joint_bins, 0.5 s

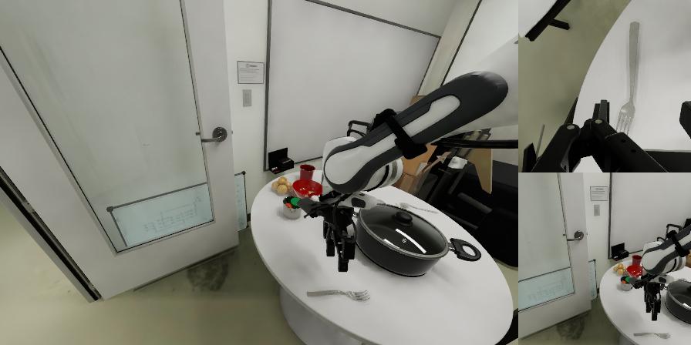R joints 37 66 -19 -83 46 122 119, 538 295 86, -36 25 -90, 74 -51 -44, 70. Camera 410 657 537, 72 -51 -47, -57 -82 1

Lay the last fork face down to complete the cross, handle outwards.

127 137 132 134 129 132 128 86
